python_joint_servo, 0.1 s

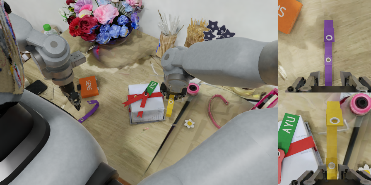R joints 55 68 -110 111 158 -18 36, 461 -84 152, 27 8 -96, 31 -95 1, 20. L joints 123 25 -61 -135 -151 34 -56, 251 236 117, 0 0 -100, -28 -96 0, 35. Camera -14 -225 848, 50 31 -81, 52 -85 0
right.servo_j([0.953, 1.185, -1.916, 1.930, 2.756, -0.311, 0.630])
right.gripper.move(0.020)
left.servo_j([2.151, 0.438, -1.063, -2.351, -2.633, 0.586, -0.970])
left.gripper.move(0.035)

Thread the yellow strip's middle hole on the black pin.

right.servo_j([0.949, 1.203, -1.882, 1.936, 2.797, -0.282, 0.664])
right.gripper.move(0.009)
left.servo_j([2.116, 0.464, -1.020, -2.351, -2.629, 0.571, -0.936])
